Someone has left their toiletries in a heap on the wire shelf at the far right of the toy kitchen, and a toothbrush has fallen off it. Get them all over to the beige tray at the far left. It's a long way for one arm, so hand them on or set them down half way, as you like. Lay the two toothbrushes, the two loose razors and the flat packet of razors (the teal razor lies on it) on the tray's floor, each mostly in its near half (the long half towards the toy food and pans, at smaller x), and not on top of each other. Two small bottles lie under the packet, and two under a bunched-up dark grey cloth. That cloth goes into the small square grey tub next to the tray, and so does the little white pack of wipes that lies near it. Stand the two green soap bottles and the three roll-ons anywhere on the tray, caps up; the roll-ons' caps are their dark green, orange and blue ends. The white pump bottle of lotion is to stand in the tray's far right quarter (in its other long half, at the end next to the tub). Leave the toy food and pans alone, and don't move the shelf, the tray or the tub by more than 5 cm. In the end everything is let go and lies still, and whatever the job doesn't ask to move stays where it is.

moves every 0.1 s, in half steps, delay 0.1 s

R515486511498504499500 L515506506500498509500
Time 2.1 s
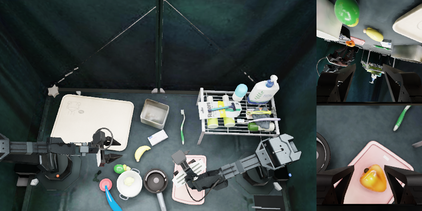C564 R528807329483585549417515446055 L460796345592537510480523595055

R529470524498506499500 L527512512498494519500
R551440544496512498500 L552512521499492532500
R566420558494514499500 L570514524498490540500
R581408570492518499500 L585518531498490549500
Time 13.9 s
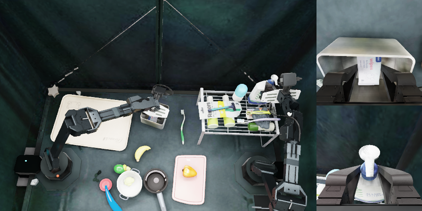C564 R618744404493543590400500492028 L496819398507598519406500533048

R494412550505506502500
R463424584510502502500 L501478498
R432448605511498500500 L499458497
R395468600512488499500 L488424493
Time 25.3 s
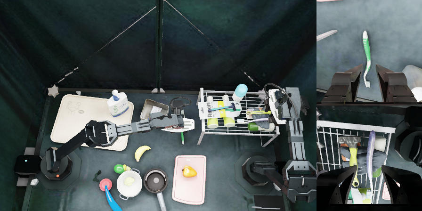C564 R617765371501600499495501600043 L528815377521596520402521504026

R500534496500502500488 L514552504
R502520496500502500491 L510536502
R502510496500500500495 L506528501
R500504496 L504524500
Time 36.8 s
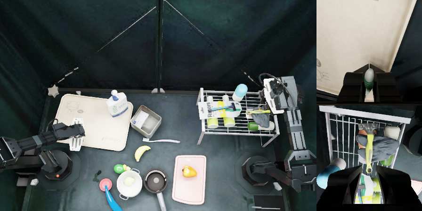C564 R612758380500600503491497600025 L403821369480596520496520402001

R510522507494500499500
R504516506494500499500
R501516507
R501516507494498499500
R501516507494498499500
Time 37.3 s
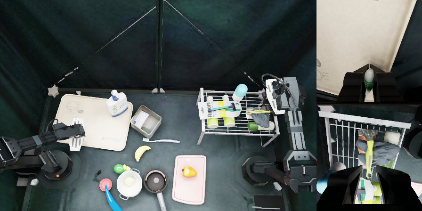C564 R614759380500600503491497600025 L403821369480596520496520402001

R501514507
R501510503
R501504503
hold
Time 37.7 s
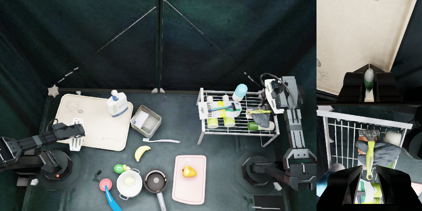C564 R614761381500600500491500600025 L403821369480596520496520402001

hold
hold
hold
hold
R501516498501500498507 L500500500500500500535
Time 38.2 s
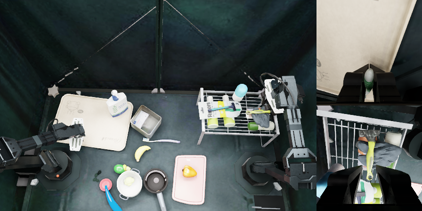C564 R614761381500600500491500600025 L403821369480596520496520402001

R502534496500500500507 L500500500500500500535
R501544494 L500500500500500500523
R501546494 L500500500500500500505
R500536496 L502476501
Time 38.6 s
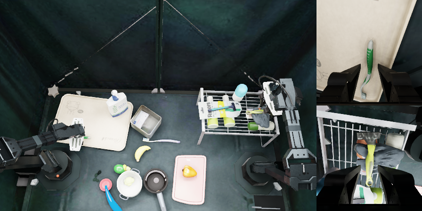C564 R614767381501600499491501600031 L403821369480596520496520402035

R499528497 L502454501
R499514497 L524422510502516501500
R497504497 L543404517502532501500
L567414521501550503500
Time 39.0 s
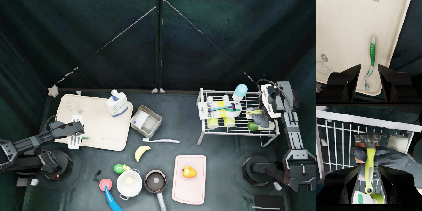C564 R614771381501600499491501600031 L404813369479596521492519402035

L582428523500560504500
L592444523499564506500
L597450523501564507500
L601454523501566507500
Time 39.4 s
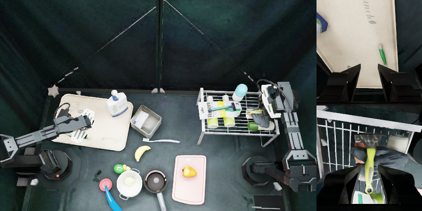C564 R614771380500600499491501600031 L417802373483595526457517411035

L603454524501566507500
L604454522502566505500
L604454522502564505500
L605456520504564506500
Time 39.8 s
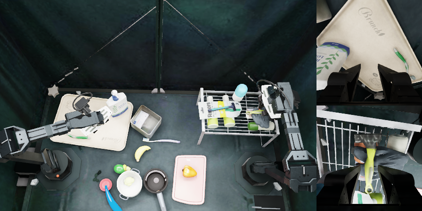C564 R614771380500600500491500600031 L433795378489595530425512435035

L606458518504564506500
L608464519505564504500
L608470517503566503500
L608480517503566503500
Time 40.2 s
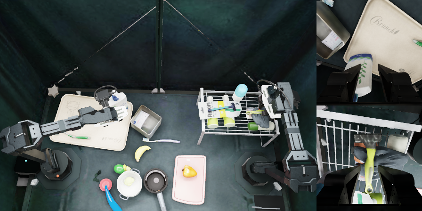C564 R614771380500600500491500600031 L450791381496594533405506470035

L609486515502564501500
L608498513502564501500
L608504513503564499500
L605512514503566497500
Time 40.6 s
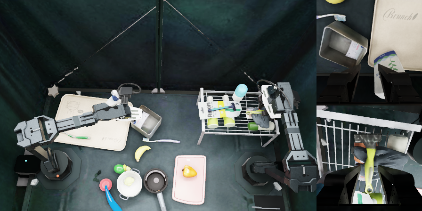C564 R614771380500600500491500600031 L467792385504595532400501510035

L603518515503566497500
L599528517504562495500
L596534520505558493500
L577540523506538492500
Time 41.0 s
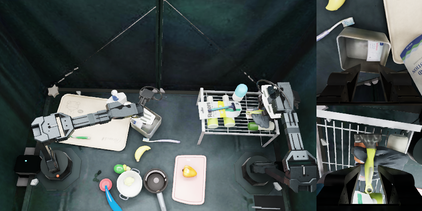C564 R614771380500600500491500600031 L483801387514595528413498549035

L558548528504522491500
L540538524504510491500
L532528523504504491500
L525512518504502491500
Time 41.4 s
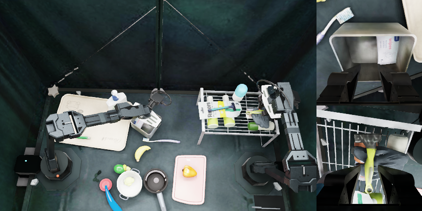C564 R614771380500600500491500600031 L491813390517595526420498560035

L522502514504500491500
L520496513504500491500
L519494513504502491500
L516486509503500493500
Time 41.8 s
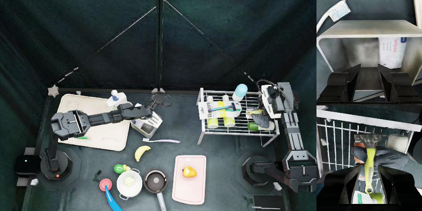C564 R614771380500600500491500600031 L492818392518595526420498560035

L514480508503500493500
L513474506503500493500
L515472505504502491500
L515472505504502491500
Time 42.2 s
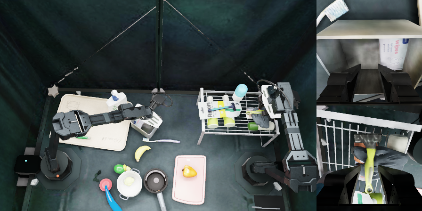C564 R614771380500600500491500600031 L492820392518595526420498560035

L515472506504500491500
L511472505503500493500
L509476504502500495500
L505480502
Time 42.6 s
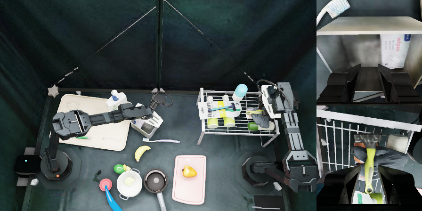C564 R614771380500600500491500600031 L493819393519594527420499560035

L504484502
L502492501
L500496500
hold
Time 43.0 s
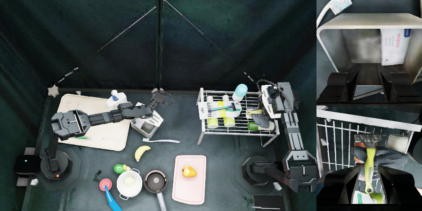C564 R614771380500600500491500600031 L494817393521594528420500560035

hold
hold
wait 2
R502500501500502500494 L509500510500496500500
R500500500500500500494 L515500520500490500500
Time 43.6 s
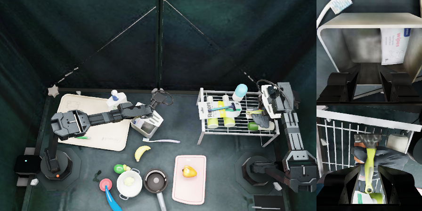C564 R614771380500600500491500600030 L494816393521594528420500560035

R500502500500500500488 L518504528499488502500
R500500500500500500488 L518518530498488504500
R500500500500500500488 L516520524498488504500
R500500500500500500490 L513522521498490504500
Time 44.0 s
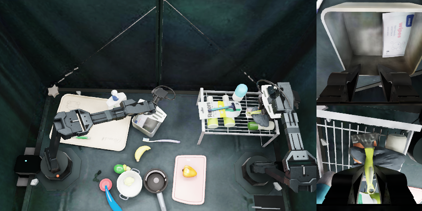C564 R614771380500600500491500600017 L498813398521593530416501555035

R500502500500500500494 L510524517498492505500
R500500500500500500494 L509522519498492505500
R500500500500500500494 L510522517498490504500
R500500500500500500504 L509522519498490504500
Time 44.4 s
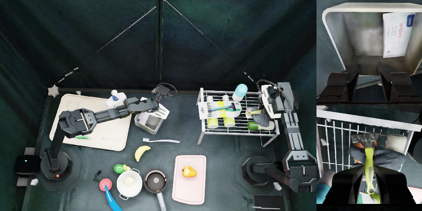C564 R614771380500600500491500600016 L500813401519593531414501550035

L510522517498490504500
L509522519498490505500
L507522518498490505500
L509520519498492504500
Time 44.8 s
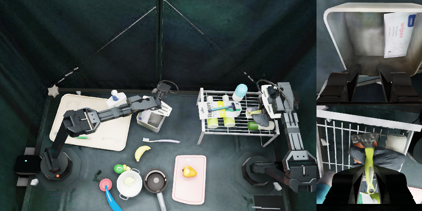C564 R614771380500600500491500600016 L503813404517593531411502545035

L507522518498492504500
L508522517498490504500
L504522511498492504500
L500520504
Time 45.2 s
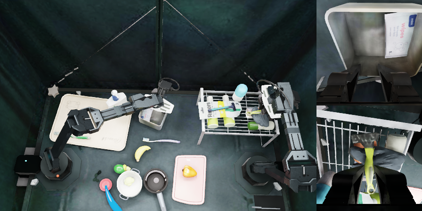C564 R614771380500600500491500600016 L504814407516593532409502540035

L499520502
L499520502
L497520503
L497520501
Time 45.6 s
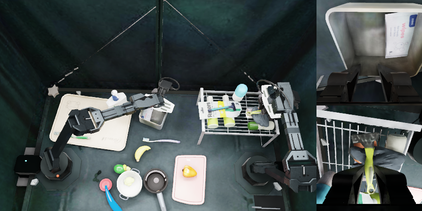C564 R614771380500600500491500600016 L505814407516593532408502540035

L497516501
L498508499
L500504500
hold
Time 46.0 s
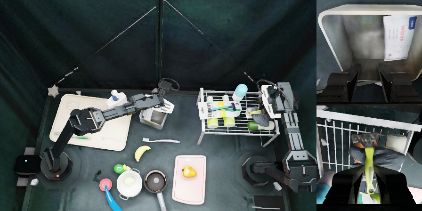C564 R614771380500600500491500600016 L504816408514594532408501539035

hold
hold
hold
L494482489499502502494
L490464478501504503494
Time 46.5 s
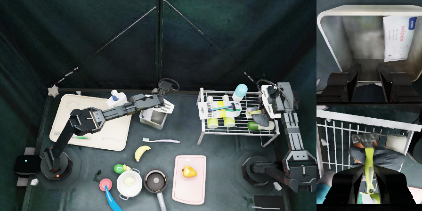C564 R614771380500600500491500600016 L504816407514594532408500539034

L480438461499516506494
L471414446499530508500
L473426431497546512500
L477446424495554515500
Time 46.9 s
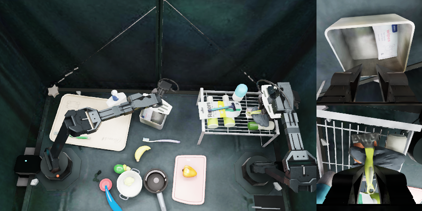C564 R614771380500600500491500600016 L500809403512595529413496549028

L499464412493558516500
L520466400489558515500
L538470388488560512500
L551468385487560510500
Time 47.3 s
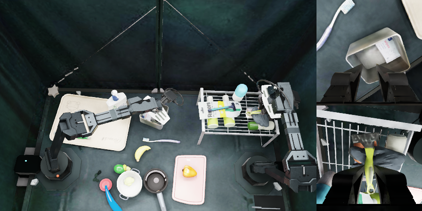C564 R614771380500600500491500600016 L500804389510597520436490576028

L547486394487560510500
L537502405488558512500
L527520424488554512500
L523528438488548512500
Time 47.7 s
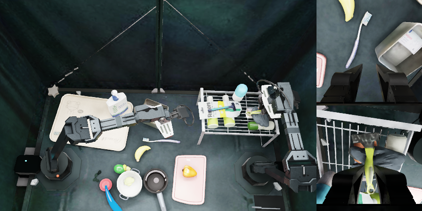C564 R614771380500600500491500600016 L508802373508599510468493594028

L516536454491542511500
L513540466492536509500
L509536474492528508500
L507532479493522506500
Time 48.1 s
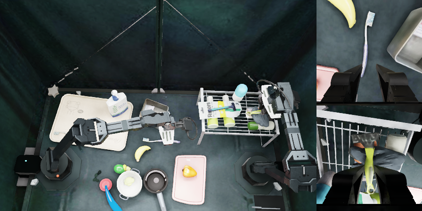C564 R614771380500600500491500600016 L510809367503600503492497600028

L505518485497514503500
L504504486498508499500
L503498488
L504498486
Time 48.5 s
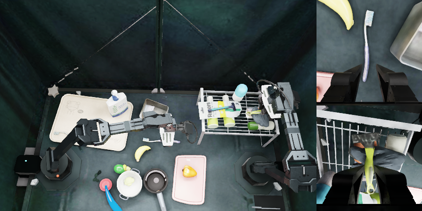C564 R614771380500600500491500600016 L510812366501600502498498600028

L502498486
L501498487
L501498487
L500498491
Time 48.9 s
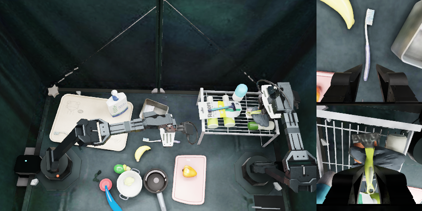C564 R614771380500600500491500600016 L511812365502600502499498600028

hold
hold
L500494500
hold
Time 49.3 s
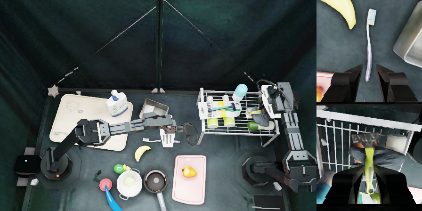C564 R614771380500600500491500600016 L510812364501600501500499600028

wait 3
L499496502
hold
L502496501
L505514502500508500500
L510534502497514501500
L510552502497514501500
L510568502498510504500
L505566502498506504500
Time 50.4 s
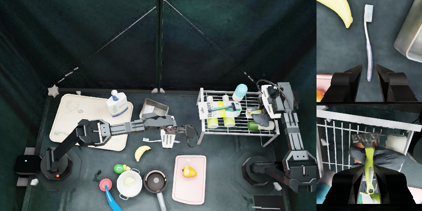C564 R614771380500600500491500600016 L512815364503600501508499600028

L497562501498502505500
L497544503
L495534502
L495530502
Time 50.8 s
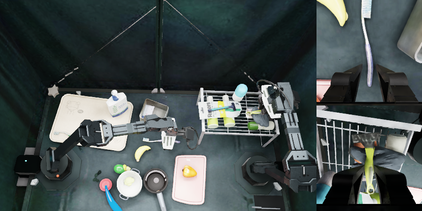C564 R614771380500600500491500600016 L513820364503600500510499600028

L496530500499500506500
L495528502
L495526502
L497518501
L497512501
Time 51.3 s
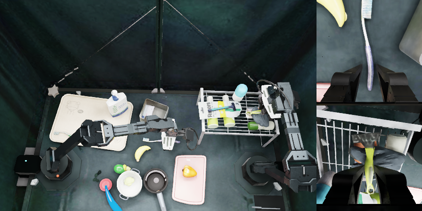C564 R614771380500600500491500600016 L512822364502600500510500600028

L500506500
hold
hold
hold
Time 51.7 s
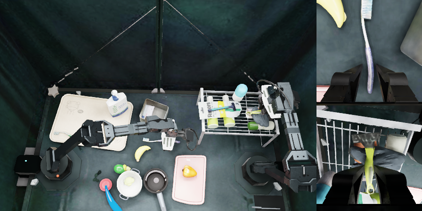C564 R614771380500600500491500600016 L512824364501600500510500600028

hold
L501498503500500500494
L501498503500500500494
L500500500500500500488
L502498501501500498488
L501500503500500500490
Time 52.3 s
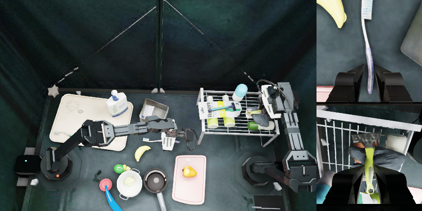C564 R614771380500600500491500600016 L512824364501600500510500600016

L499500502500500500492
L499498502500500500494
L499500502500500500494
L499500502500500500495
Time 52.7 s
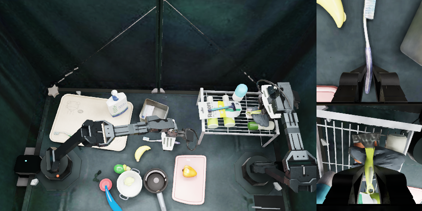C564 R614771380500600500491500600016 L512824364501600500510500600010

L500500500500500500495
L500500500500500500504
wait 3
R496482500 L498480499
R491462500 L496460500
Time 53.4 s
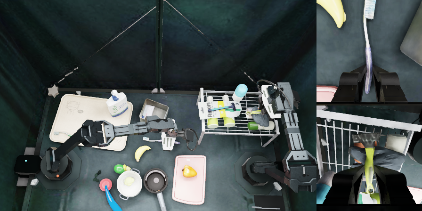C564 R614771380500600499491501600016 L512824364501600500510500600010

R454450500 L462446501
R416448498 L431436503499498497500
R379456488504496500500 L392440503
R362464481 L368454503499494497500
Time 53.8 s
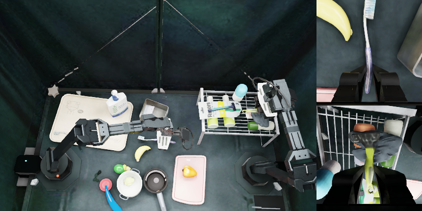C564 R605765379500600499493501600016 L504818364498600499510501599010

R354472475 L356464500500494496500
R351476476504496500500 L351472496
R351482476 L350478493
R349484480504498500500 L351482491501496498500
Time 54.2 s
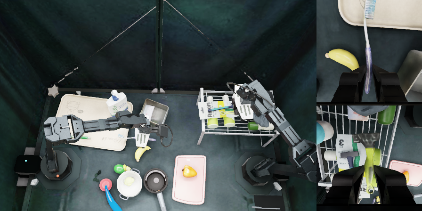C564 R579761374501600500493500600016 L479812364500600499508501600010

R349488480 L356486489
R349490482504500502500 L361488489501496498500
R348498479504502502500 L376496489502496501500
R350506478 L391504489
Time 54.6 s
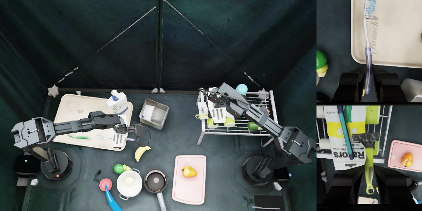C564 R553761371502600501495499600016 L455809362502600500506500600010

R354526475504502502500 L423528490
R361544474504504502500 L453546492
R379570477501504503500 L476548494
R392590481500504504500 L486542496
